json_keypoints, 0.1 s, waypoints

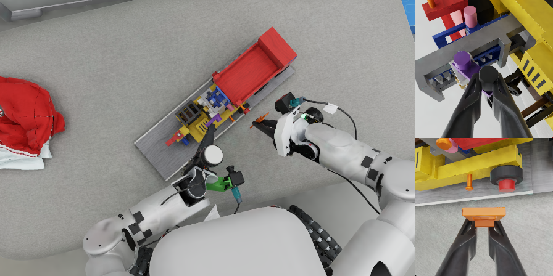R 295 -135 83, 50 59 -63, 43 -81 -40, 9. L 294 -30 98, 80 -45 -39, -21 41 -89, 10. Camera 204 9 1023, 9 -3 -100, -22 -97 1
{"right": {"points": [234.6, -205.7, 158.8, 288.9, -123.7, 88.7, 301.4, -147.1, 76.9]}, "left": {"points": [198.1, 24.5, 145.3, 291.3, -23.5, 85.0, 297.5, -35.6, 111.5]}}

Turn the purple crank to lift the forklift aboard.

{"right": {"points": [234.6, -205.2, 159.4, 290.8, -126.8, 87.3, 299.5, -142.9, 79.2]}, "left": {"points": [198.0, 24.6, 148.9, 292.3, -25.5, 93.4, 296.4, -33.6, 111.2]}}
